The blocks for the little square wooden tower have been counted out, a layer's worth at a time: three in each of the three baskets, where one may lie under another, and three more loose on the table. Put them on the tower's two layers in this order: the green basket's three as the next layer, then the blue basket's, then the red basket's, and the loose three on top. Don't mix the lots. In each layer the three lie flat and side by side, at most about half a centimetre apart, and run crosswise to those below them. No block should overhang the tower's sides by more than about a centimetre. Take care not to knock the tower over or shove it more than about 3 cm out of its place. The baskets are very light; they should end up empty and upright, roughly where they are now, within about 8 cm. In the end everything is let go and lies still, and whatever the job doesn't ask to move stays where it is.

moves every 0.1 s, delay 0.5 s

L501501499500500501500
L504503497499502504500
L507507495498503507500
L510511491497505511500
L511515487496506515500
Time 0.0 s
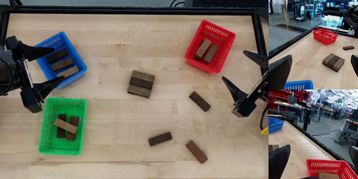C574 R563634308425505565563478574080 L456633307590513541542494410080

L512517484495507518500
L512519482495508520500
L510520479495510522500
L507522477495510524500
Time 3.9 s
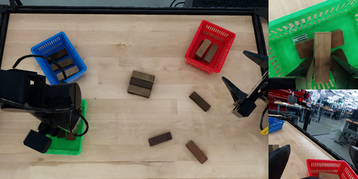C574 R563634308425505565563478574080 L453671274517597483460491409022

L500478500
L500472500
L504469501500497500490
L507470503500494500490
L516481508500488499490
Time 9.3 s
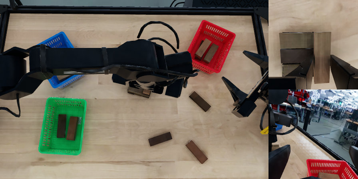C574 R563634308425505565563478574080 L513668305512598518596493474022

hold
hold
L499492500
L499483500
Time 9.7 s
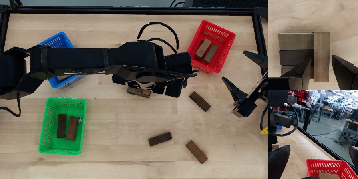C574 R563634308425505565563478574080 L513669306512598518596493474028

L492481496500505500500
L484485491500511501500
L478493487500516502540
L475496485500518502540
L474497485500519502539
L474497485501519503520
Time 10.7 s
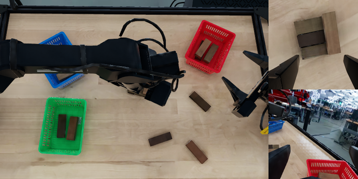C574 R563634308425505565563478574080 L504661300514598514588495453066

L473497485501519503500
L473498484501519503500
L474498485500519502500
L474500484500519502500
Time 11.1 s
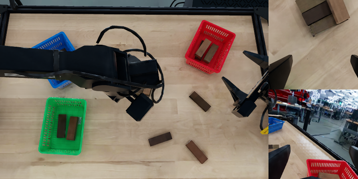C574 R563634308425505565563478574080 L493660294514598511573497431079

L474500484500519502500
L473501484500519502500
L473503485500519502500
L474503485500518502500
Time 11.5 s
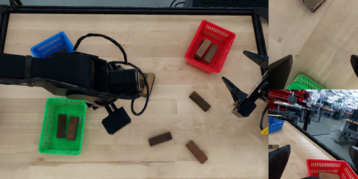C574 R563634308425505565563478574080 L483658288513599508552500415079

L484502491500511501500
L487501492500510501500
L485501492500510501500
L485501491500511501500
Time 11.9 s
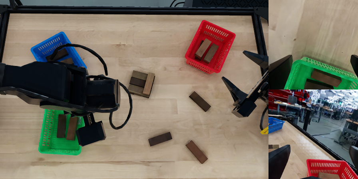C574 R563634308425505565563478574080 L472658281512599504528500404079

L490501494500507501500
L492501495500506501500
L492501496500505501500
L493500496500505500500
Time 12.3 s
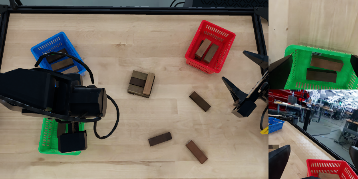C574 R563634308425505565563478574080 L465659277511599502510501401079

L494500496500504500500
L494501497500504501500
L496501497500503501500
L495501497500503500500
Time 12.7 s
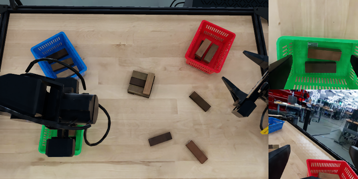C574 R563634308425505565563478574080 L461659274509600501500501400079

L495500498500503500500
L497500499
hold
hold
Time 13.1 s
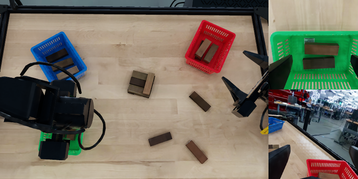C574 R563634308425505565563478574080 L458659273509600500494501400079

hold
hold
L500512499500500496500
L501525499499500493500
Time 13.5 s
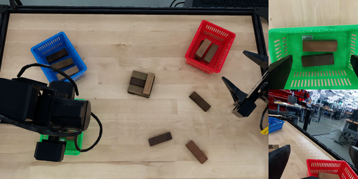C574 R563634308425505565563478574080 L457659272508600500490501400079

L500532499499500493500
L500531500499500493500
L500525500500500496500
L500518500
L500508500500500500479
L499504500500500500479
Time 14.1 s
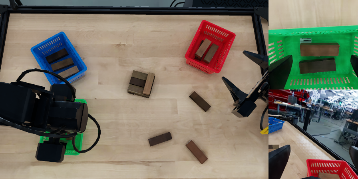C574 R563634308425505565563478574080 L457665272514599499490501401079

L500501500500500500487
L499501501500500500490
L500500500500500500490
L499501500500500501490
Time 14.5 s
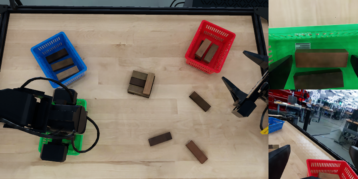C574 R563634308425505565563478574080 L457674272519598499490501400075

L500494500
L499488501
L500479500
L500474500
L500471500
L501470501
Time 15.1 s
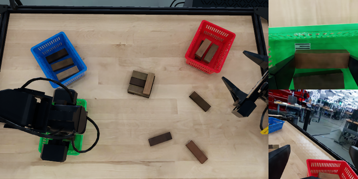C574 R563634308425505565563478574080 L457674272519598499490500400069

L509474507501501500490
L518479513501502500490
L525490517500503501490
L528497520500503502490
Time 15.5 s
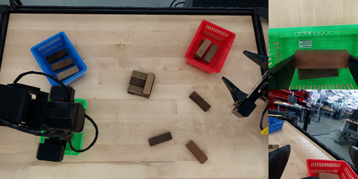C574 R563634308425505565563478574080 L457666272519598499490500400069

L529500520501503502490
L530500520501503501490
L530500520501503501490
L530500521501503501490
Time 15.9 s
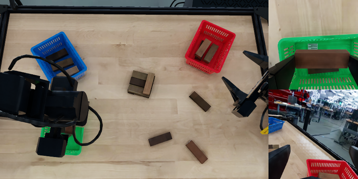C574 R563634308425505565563478574080 L462657276518598499489501401069

L530501520500503502490
L530502521500503502490
L529502520500503501490
L529503520501503501490
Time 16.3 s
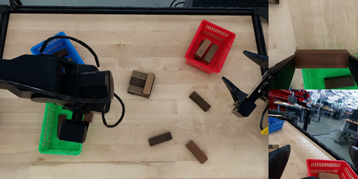C574 R563634308425505565563478574080 L473657284516599499485502401069

L529505520501503502490
L528505519501503502490
L517503512
L514503510
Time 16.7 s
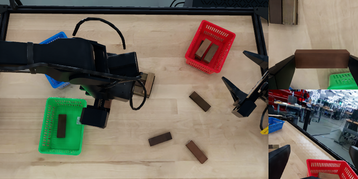C574 R563634308425505565563478574080 L484658291513599499481501402069

L515503510500502501490
L515503511
L512503509
L510502506500501501490
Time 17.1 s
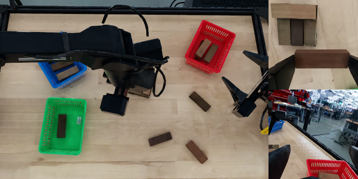C574 R563634308425505565563478574080 L496660300511599499477502403069

L506501503
L505500502
L505501503
L505500503
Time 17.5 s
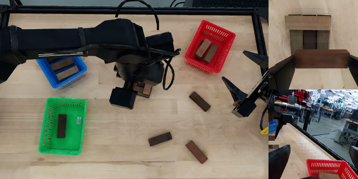C574 R563634308425505565563478574080 L501662304510600499475502403069

L504501504
L504501503500501500490
L504500503
L504500502
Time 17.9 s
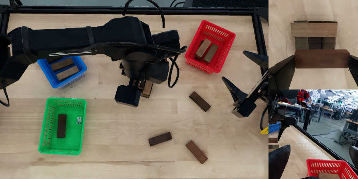C574 R563634308425505565563478574080 L504663306509600499475502403069

L503500502
hold
hold
hold
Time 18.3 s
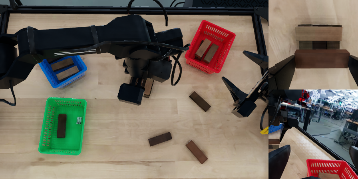C574 R563634308425505565563478574080 L506663307509600499474502403069

hold
L500504500500501501490
L500511499501501503490
L500512499
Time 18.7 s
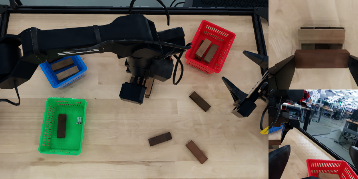C574 R563634308425505565563478574080 L507664308509600499474502403069

L501511500
L502508501
L502505500
L502503500
L501502499
L500502500499500500514
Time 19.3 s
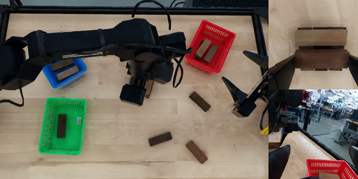C574 R563634308425505565563478574080 L507667307506600500473502404069

L500501500500500500512
L500501501500499500509
hold
hold
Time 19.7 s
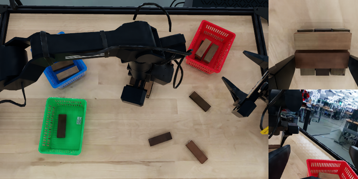C574 R563634308425505565563478574080 L507669308506600500473502404069

hold
L500493500
L499486500
L492482495
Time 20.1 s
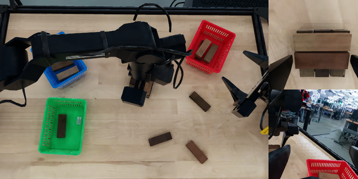C574 R563634308425505565563478574080 L508670307507600499473501404079

L484483490500498500500
L476489486500496500500
L470494484500496501500
L471496484500496501500
L471496484500496501500
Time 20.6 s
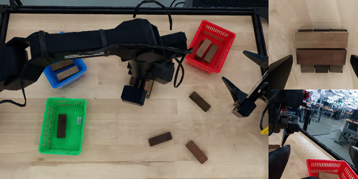C574 R563634308425505565563478574080 L507666307506600500473501404079

L469496483500495501500
L471497484499496501500
L471497484499496501500
L469497483500496501500
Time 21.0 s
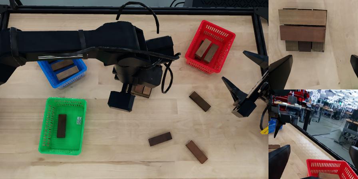C574 R563634308425505565563478574080 L497662302506600500477501403079

L471497483500496501500
L471498484500496501500
L469499483500495501500
L470500483500495501500
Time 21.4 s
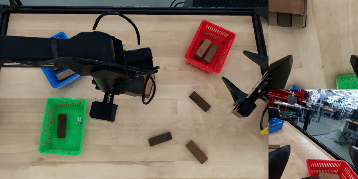C574 R563634308425505565563478574080 L486659295505600500483501401079

L470500483499496500500
L469501483499496500500
L470501484500496501500
L483500490
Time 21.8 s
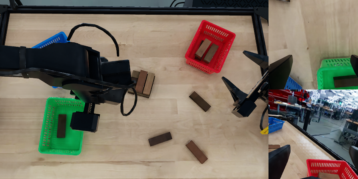C574 R563634308425505565563478574080 L474658288503600500488501401079

L487500492500498500500
L485501492
L484501491500498500500
L487501493
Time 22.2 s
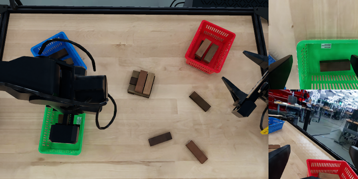C574 R563634308424505565563478574080 L462658281503600500494500400079

L491501495500498501500
L492500496
L494500496
L495500496500499500500
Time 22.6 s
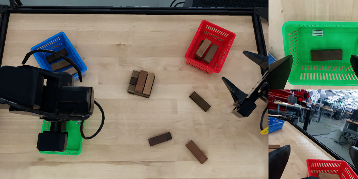C574 R563634308424505565563478574080 L455658277502600500497500400079

L495500497
L496500498
L496500498
L496500497500499500500
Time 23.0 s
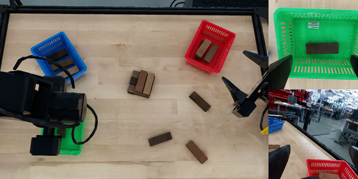C574 R563634308424505565563478574080 L451658275502600500498500400079

L497500498
hold
hold
hold
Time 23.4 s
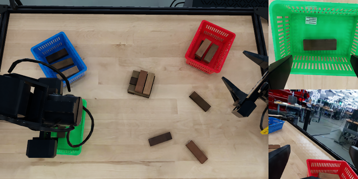C574 R563634308424505565563478574080 L450658274502600500499500400079

L500514501500499504500
L501527501500499508500
L501534501499499509500
L501534500500500508500
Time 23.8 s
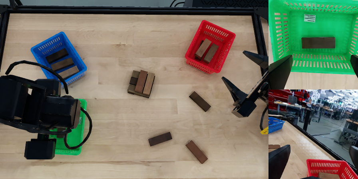C574 R563634308424505565563478574080 L449658273502600500500500400079

L500527500500500505500
L500519500
L500509500500500500479
L500503500500500500479
L500501500500500500487
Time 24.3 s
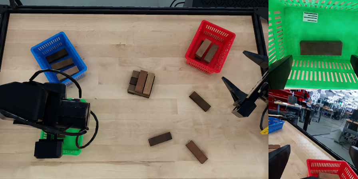C574 R563634308424505565563478574080 L449668274492600500502501400079

L501500500500500500491
L499500500500500500491
L500500500500500500491
L500494500
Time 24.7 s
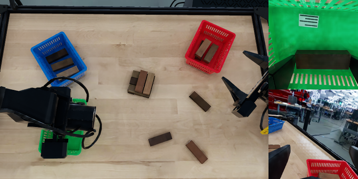C574 R563634308424505565563478574080 L449675274489599500501500400070

L501488500
L501479500
L500473500
L501469500
L500469500
L506471504499501499490
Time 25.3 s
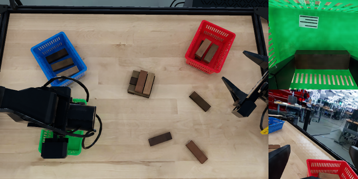C574 R563634308424505565563478574080 L449674274489599500501500400068

L513475509500502498490
L523486515500503498490
L529496518500504498490
L531501521500505498490
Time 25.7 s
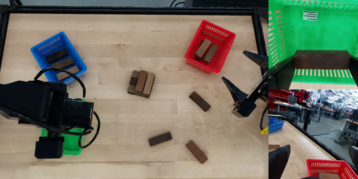C574 R563634308424505565563478574080 L449663274489599500501500400068

L519501513500504498490
L519501513500503498490
L525502516500504498490
L532501521500505498490
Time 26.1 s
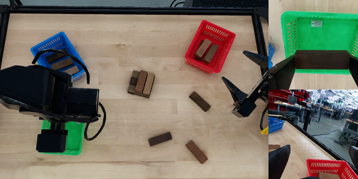C574 R563634308424505565563478574080 L455655278491600500498500400068

L520501513500503499490
L521501513500503498490
L526503516500504498490
L531503520500505498490
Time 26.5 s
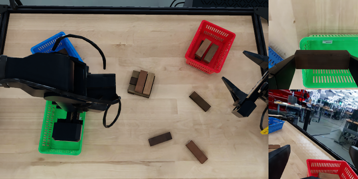C574 R563634308424505565563478574080 L464656284493600500493500400068

L520502513501503498490
L520503513500503498490
L526504516500504498490
L531506520500505498490
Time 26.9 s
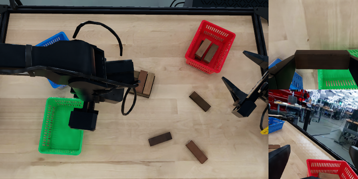C574 R563634308424505565563478574080 L473657290495600501489500401068

L519504513500503499490
L516504511500502499490
L518504511500502498490
L518504511500503498490
